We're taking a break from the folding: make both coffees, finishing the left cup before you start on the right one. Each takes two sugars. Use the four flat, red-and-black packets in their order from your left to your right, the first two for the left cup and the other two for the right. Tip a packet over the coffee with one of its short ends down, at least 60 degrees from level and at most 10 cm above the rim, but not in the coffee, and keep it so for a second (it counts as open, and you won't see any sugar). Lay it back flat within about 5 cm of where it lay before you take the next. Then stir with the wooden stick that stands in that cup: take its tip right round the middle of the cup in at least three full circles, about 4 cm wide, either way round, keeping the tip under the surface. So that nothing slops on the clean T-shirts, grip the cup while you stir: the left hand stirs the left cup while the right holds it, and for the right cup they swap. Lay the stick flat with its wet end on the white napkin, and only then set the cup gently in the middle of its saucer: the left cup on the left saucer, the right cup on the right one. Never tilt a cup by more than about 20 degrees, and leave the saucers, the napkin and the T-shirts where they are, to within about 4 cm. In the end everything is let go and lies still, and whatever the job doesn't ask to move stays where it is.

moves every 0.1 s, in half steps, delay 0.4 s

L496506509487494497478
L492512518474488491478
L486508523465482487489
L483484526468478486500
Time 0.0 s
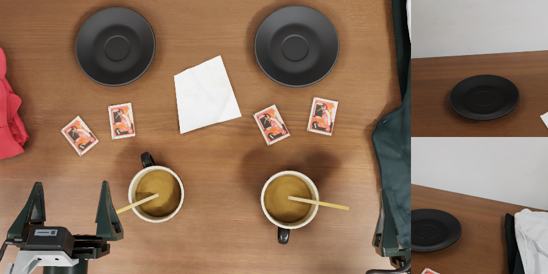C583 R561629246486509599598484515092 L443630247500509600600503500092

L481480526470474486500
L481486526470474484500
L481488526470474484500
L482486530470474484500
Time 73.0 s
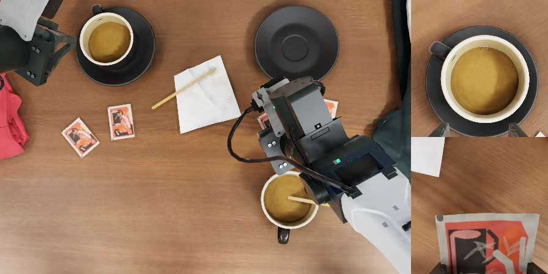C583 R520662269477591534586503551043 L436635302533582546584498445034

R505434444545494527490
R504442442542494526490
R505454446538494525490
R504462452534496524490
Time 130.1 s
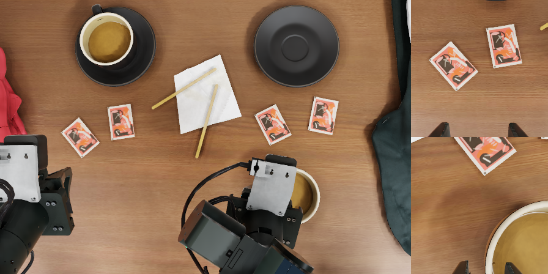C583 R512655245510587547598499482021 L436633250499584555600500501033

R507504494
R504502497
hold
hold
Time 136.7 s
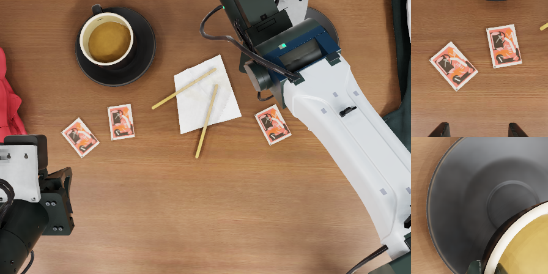C583 R520658306513591538598494481009 L436633250499584555600500501033

R492476549517496503492
R491472545517496503492
R492476539515496501492
R492480532513496501492
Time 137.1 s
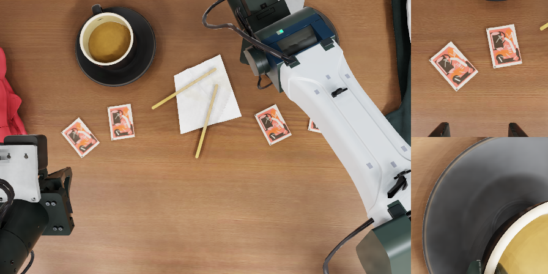C583 R520664309514592537598493481009 L436633250499584555600500501033

R494486530513496501492
R493492526510496500492
R496500519508496500492
R497504515506496499492
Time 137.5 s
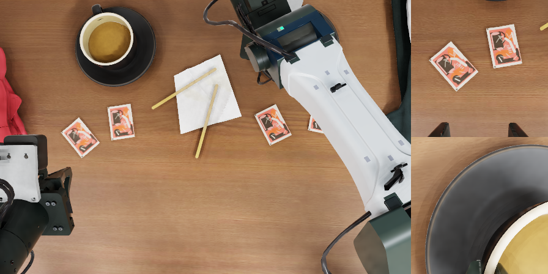C583 R520664311513591539598494481009 L436633250499584555600500501033

R499504513504496499492
R499504506
R499504506
R499504506
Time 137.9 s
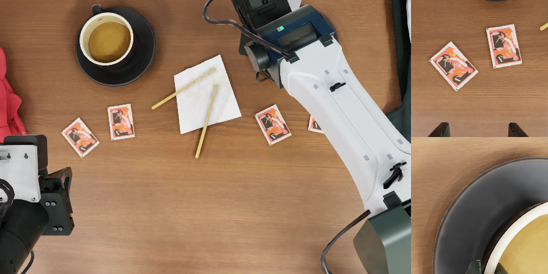C583 R519663314512590543598496481009 L436633250499584555600500501033

R499504506
R499504506
R499504506
R501504504
R500504502
R500504502
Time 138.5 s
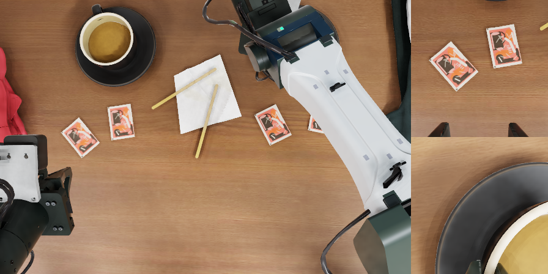C583 R519663314511589544598496482009 L436633250499584555600500501033

R500504502
R500504500
R500504500500500500532
R500502502500500500532
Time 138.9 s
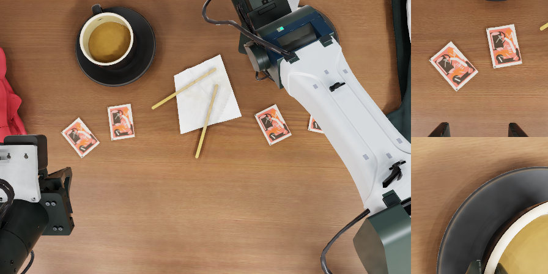C583 R519663315511589544598496483009 L436633250499584555600500501033

R500502500500500500521
R498494498
R498472500507500503500
R498456500513500505500
R499434496516502507500
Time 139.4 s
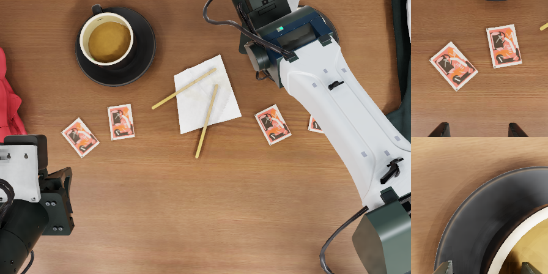C583 R519665315512589543598495483039 L436633250499584555600500501033

R500404492518502508500
R501370487522504508500
R504358479524506507500
R513360463521508504500
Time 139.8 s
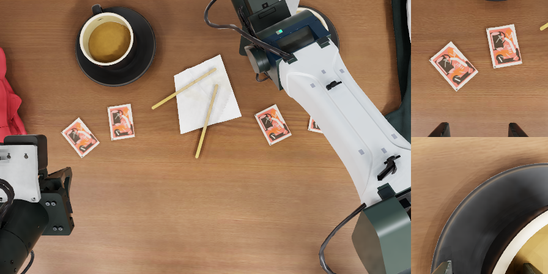C583 R520668314512589544598495483039 L436633250499584555600500501033

R518370447516510501500
R519380435515512501500
R517384427516512501500
R509410447515510503500
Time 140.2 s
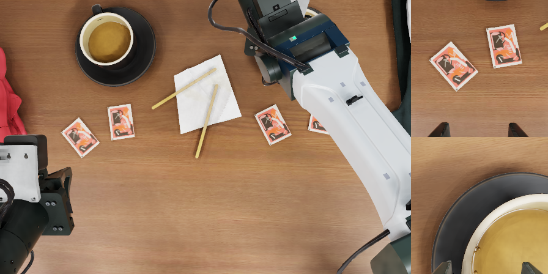C583 R522653312511586550598498481039 L436633250499583555600500501033

R502434473513506503500
R499460488509504504500
R499474488505504503500
R498472488505504503500
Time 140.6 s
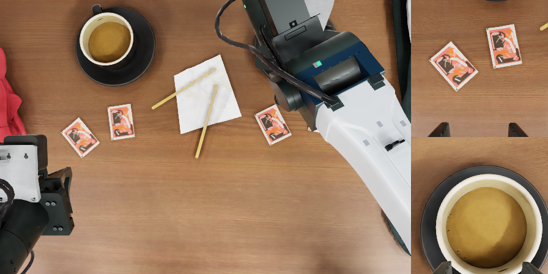C583 R525642303515584552598497478039 L436633250499583555600500501033

R498470490507504503500
R496468493507502503500
R496472493507500503500
R497482496
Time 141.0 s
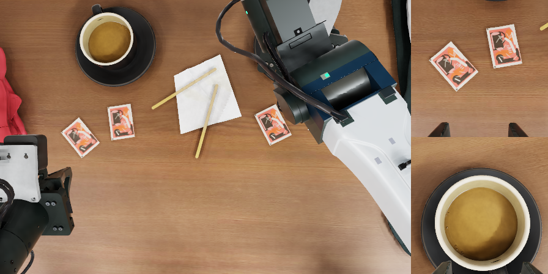C583 R526639302516583553597497476039 L436633250499583555600500501033

R500496498
R500506500
R500506500
R498506500
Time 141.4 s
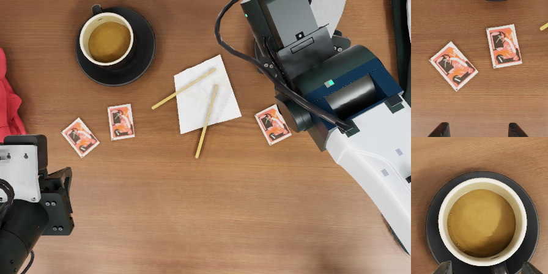C583 R526634301515581556597499476039 L436633250499583555600500501033

R498504502
hold
hold
hold
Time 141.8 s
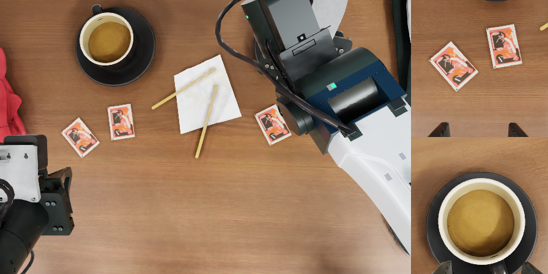C583 R526635300515582556597499475039 L436633250499583555600500501033

hold
hold
hold
hold
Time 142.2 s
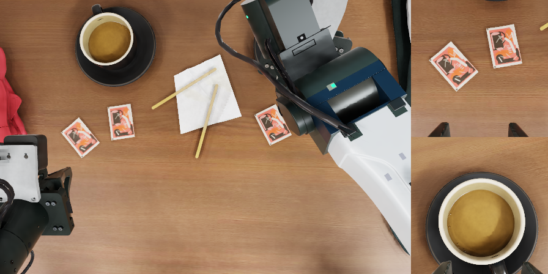C583 R526634300515581556597499475039 L436633250499583555600500501033

hold
hold
hold
hold
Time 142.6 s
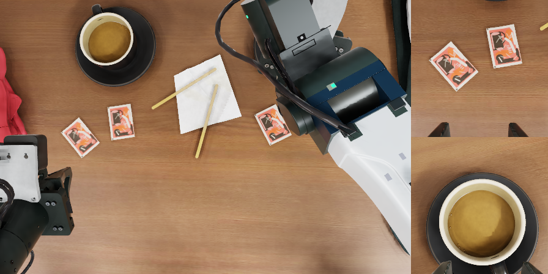C583 R526634301515581556597499475039 L436633250499583555600500501033

hold
hold
hold
hold
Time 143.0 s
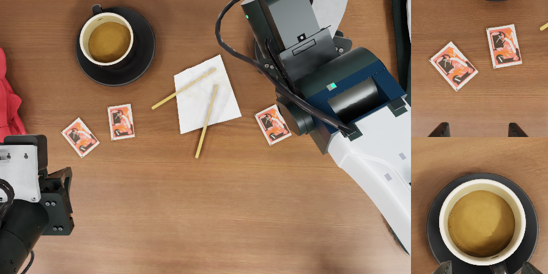C583 R526634301515581556597499475039 L436633250499583555600500501033

done
